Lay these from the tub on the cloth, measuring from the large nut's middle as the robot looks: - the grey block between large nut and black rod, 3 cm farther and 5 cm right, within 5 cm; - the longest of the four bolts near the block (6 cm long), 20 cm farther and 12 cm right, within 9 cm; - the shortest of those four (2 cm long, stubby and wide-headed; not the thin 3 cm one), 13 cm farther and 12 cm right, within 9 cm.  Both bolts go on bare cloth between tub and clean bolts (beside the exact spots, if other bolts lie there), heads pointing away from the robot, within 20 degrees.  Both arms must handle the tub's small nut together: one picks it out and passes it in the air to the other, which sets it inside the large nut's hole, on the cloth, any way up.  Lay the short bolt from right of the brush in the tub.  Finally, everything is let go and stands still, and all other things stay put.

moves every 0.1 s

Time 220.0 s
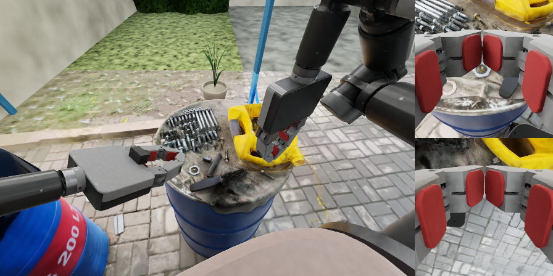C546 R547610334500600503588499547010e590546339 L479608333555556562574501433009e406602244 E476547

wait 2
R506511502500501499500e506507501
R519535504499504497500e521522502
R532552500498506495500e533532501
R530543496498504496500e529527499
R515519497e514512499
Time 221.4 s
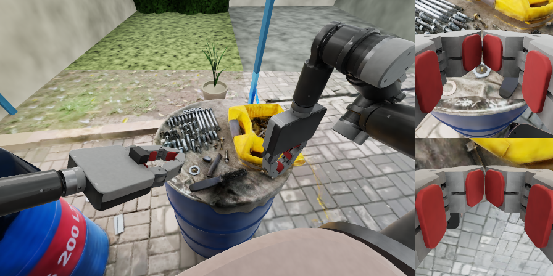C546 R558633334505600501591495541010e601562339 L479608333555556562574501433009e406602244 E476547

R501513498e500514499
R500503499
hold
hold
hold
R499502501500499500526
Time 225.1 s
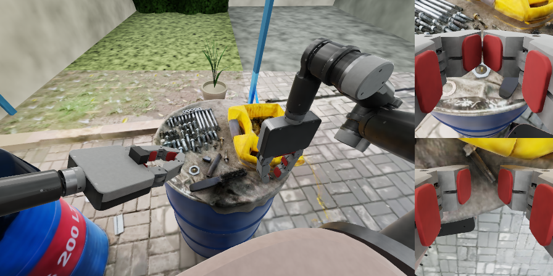C546 R556639334504600498597497522035e603566339 L479608333555556562574501433009e406602244 E476547

R500502500
R500502500
R500502500
R499502500
hold
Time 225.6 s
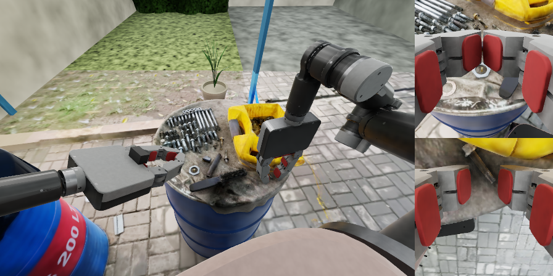C546 R556640334504600498597497522035e603567339 L479608333555556562574501433009e406602244 E476547

hold
hold
hold
R500499500
R499498500
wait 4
R500501501
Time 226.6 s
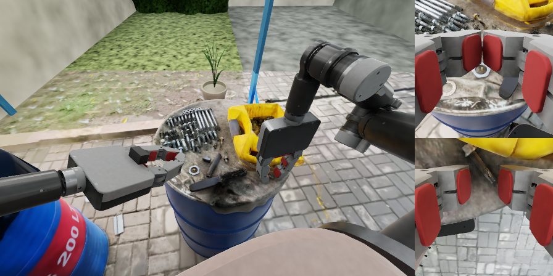C546 R556640334504600498597497522035e603567339 L479608333555556562574501433009e406602244 E476547

R500502501
R500502501
R500501501
R500502501
R500500500
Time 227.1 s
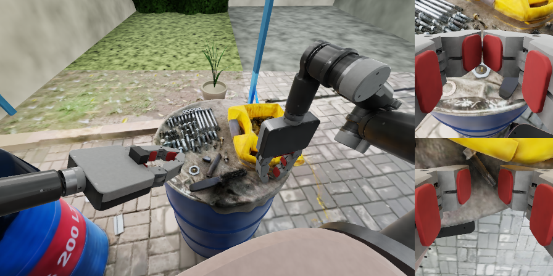C546 R556639335503600498597497523035e603567339 L479608333555556562574501433009e406602244 E476547

R500500500
R499496498
R499494499
R499497501e500498500
hold
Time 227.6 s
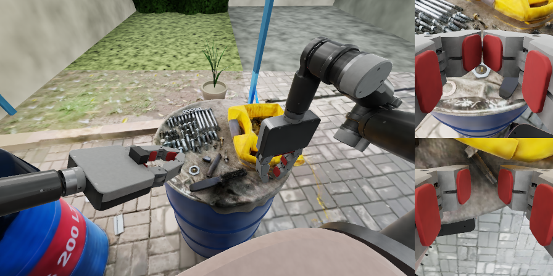C546 R555638334503600498597497523035e603566339 L479608333555556562574501433009e406602244 E476547

hold
R499500500
R499501500500501501500
R499501500
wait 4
R499501500
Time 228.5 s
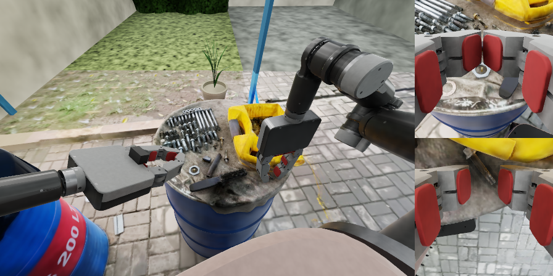C546 R556639335503600498598498522035e603566339 L479608333555556562574501433009e406602244 E476547

R499502500
R499502500
hold
R499501500
R498502499
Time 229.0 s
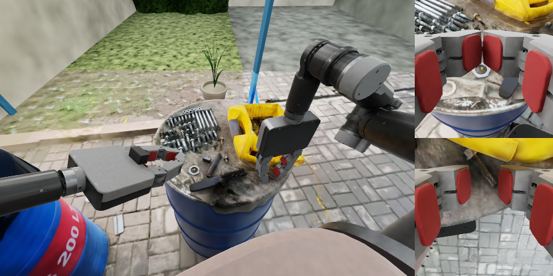C546 R555639335503600498598498521035e603567339 L479608333555556562574501433009e406602244 E476547

R498501499
R498500500
R498500500
R497500499
R498500500
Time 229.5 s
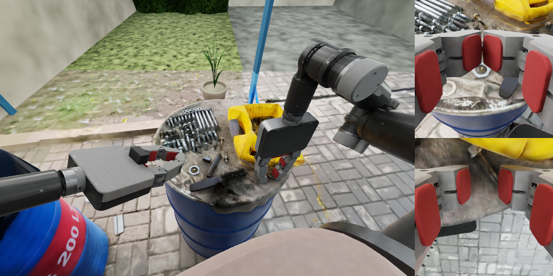C546 R554640334503600498598498522035e602567339 L479608333555556562574501433009e406602244 E476547

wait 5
R501500501
R502500502
hold
R500501501
R500502501
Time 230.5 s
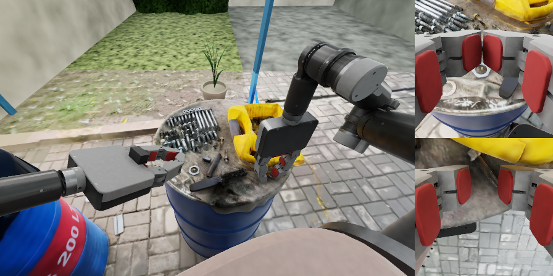C546 R554640335503600498598498522035e602568339 L479608333555556562574501433009e406602244 E476547

hold
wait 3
R501501500
R501502500
R501500500
R500500500
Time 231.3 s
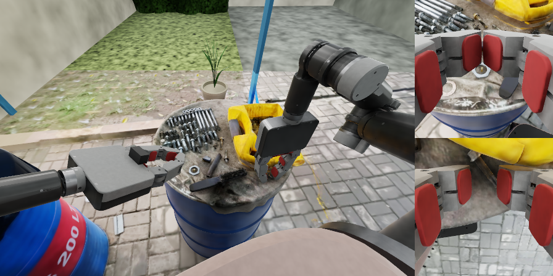C546 R554640335502600498598498522035e603568339 L479608333555556562574501433009e406602244 E476547

R500500500
R499499502
R500499501
hold
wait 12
R499500500
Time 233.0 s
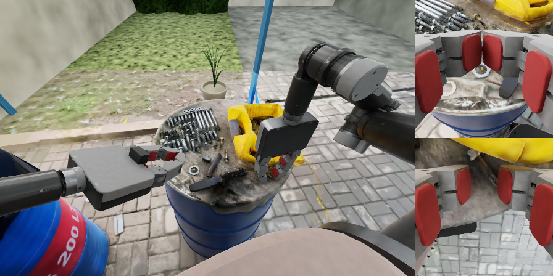C546 R554640335503600498598498522035e603568339 L479608333555556562574501433009e406602244 E476547

R498500500500500500494
R497500500500500500494
R497500499
R498499499500500500505
R498499500
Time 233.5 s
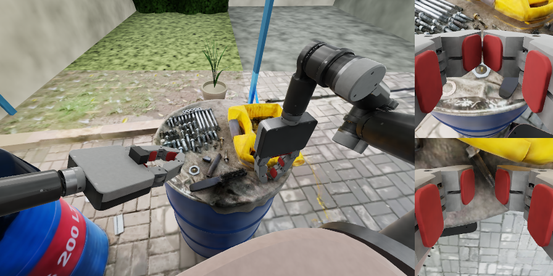C546 R554640334503600497598498522026e602568339 L479608333555556562574501433009e406602244 E476547

R497500500
R497500499
hold
hold
R498500500
